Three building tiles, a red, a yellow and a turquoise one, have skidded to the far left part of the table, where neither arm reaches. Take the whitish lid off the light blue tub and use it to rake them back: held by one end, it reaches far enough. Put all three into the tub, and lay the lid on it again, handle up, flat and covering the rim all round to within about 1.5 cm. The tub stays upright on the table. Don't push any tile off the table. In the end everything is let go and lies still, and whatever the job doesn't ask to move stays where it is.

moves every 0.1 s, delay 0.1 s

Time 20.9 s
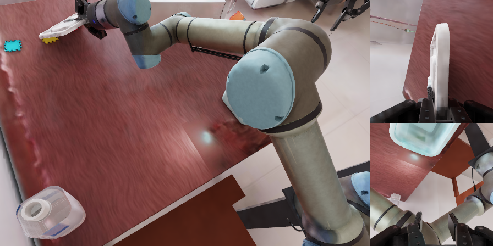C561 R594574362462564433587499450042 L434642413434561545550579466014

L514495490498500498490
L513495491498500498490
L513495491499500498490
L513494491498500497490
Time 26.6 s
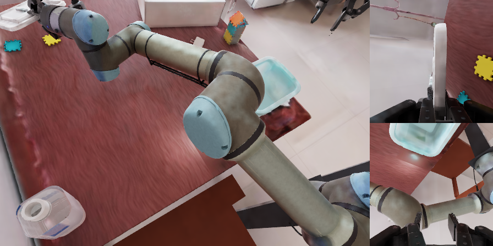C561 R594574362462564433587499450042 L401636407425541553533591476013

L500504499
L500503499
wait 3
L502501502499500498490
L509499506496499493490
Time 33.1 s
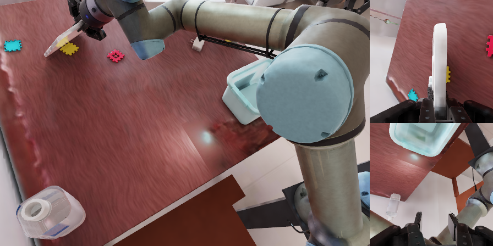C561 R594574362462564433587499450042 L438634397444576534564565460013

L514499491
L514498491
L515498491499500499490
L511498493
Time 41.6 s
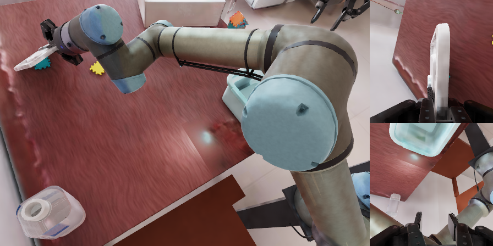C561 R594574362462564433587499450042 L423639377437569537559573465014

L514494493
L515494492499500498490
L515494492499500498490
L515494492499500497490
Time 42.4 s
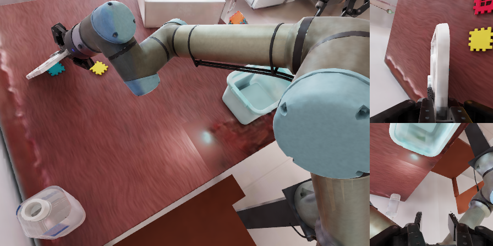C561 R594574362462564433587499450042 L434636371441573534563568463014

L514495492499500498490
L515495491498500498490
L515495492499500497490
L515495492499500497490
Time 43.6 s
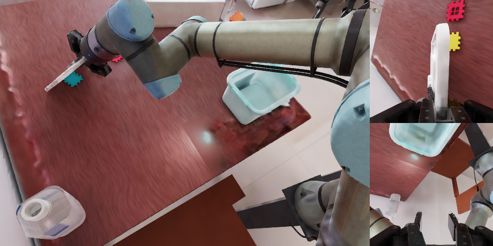C561 R594574362462564433587499450042 L448633362448580530569560459013

L515496492499500498490
L515496492499500498490
L512496494499500498490
L507473496
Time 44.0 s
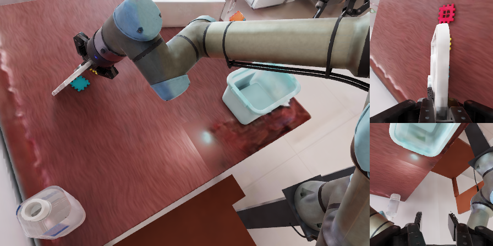C561 R594574362462564433587499450042 L453633359450581529570558459014

L503451499
L501431501
L501431501
L500455501
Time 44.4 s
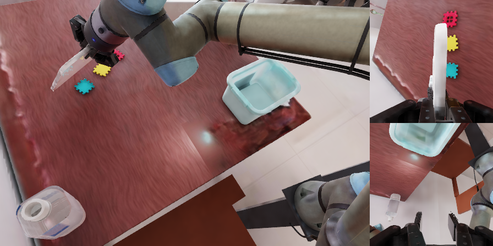C561 R594574362462564433587499450042 L454617359451582529571557458013

L500479501
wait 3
L503498501500502500490
L512495502499505499490
L525491503497511498490
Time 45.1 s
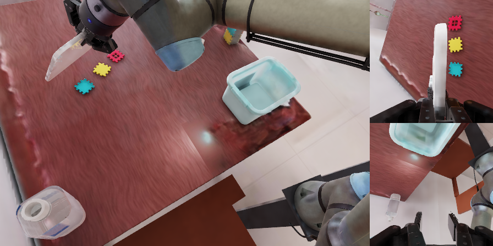C561 R594574362462564433587499450042 L455608359451582530570557457013

L539486504496516497490
L551482506496521497490
L562479506496525497490
L573477504496529496490
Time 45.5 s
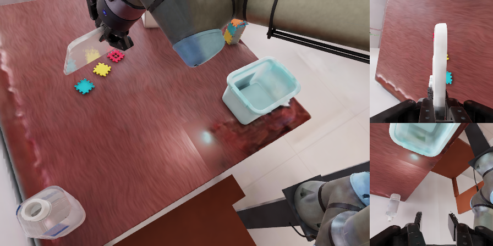C561 R594574362462564433587499450042 L471603361462585536560552439013

L582476501497532496490
L589475499498534496490
L594476496500536497490
L597476492501536498490
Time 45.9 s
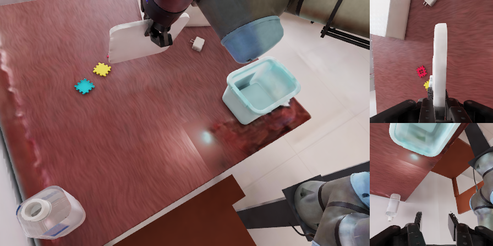C561 R594574362462564433587499450042 L502594361483588544532547418013

L599477488503536498490
L598477486505535498490
L595479484507534498490
L589482483508531499490
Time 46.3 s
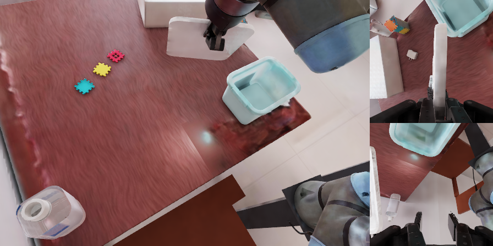C561 R594574362462564433587499450042 L537586357507585551495552415013

L582484482508528499490
L573487482508524499490
L562489483508521499490
L550492485507516499490
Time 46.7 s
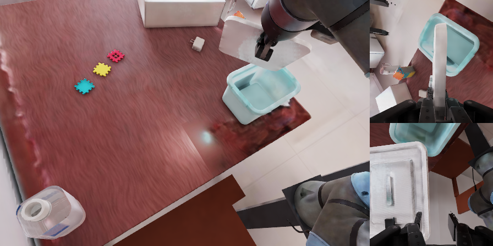C561 R594574362462564433587499450042 L564581351525580555470560426013

L537493489506512499490
L523496493504507500490
L511498497502504500490
L503500499
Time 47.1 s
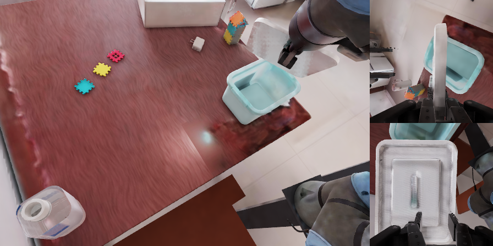C561 R594574362462564433587499450042 L574580348531577556462564433013

hold
hold
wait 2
R485518496
R459553488498501499500
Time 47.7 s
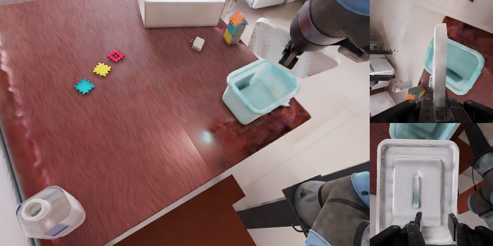C561 R593574362462564433587500450042 L574580348532577556462564434013

R449569482496501499500
R467548486497501499500
R490516494
hold
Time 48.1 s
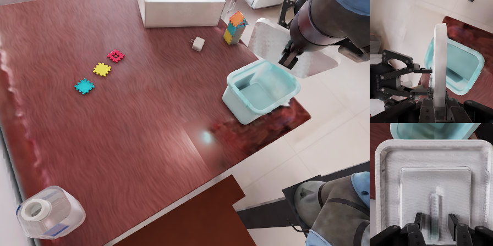C561 R581592357462562432586497449042 L574580348532577556462564433013

hold
hold
R500500499500500500460
R500499499500500500460
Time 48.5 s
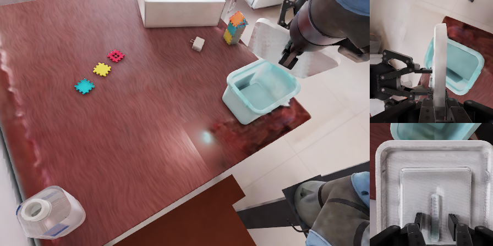C561 R581592357462562432586497449042 L574580348532577556462564433013

R500499499500500500460
R501500499499499499474
R500500499500499500487
R500500499500500500487
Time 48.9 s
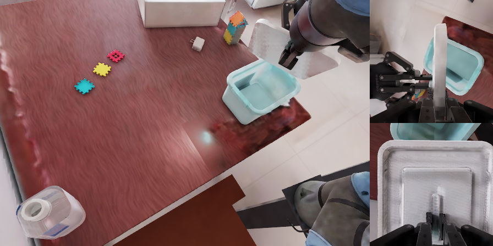C561 R581592358463562431586497450013 L574580348532577556462564433013

R499500499500500500487
hold
L500499500500500500540
L500499500500500500540
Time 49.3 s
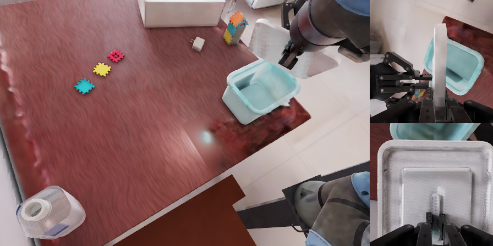C561 R581592358462563432586497450013 L574580348532577556462564433013

L500499500500500500540
L500500499500500500540
L494487490500500500528
L489474481500500500515
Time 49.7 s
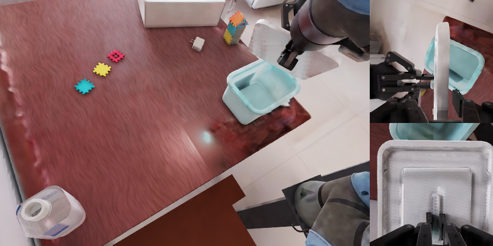C561 R581592357463562431586497450013 L574579347532577556462564434062

L482458470
L481455466
L486468477
L494487490
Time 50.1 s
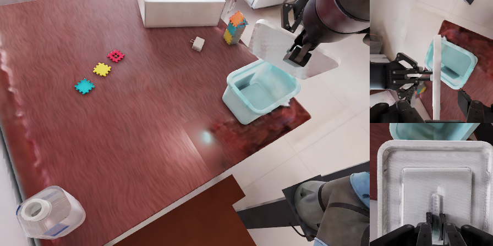C561 R581592357463562431586497450013 L568564336532577556462564434065

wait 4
R503502503501501499490
R512506512504502497490
R525512525509504494490
R539515539513505490490
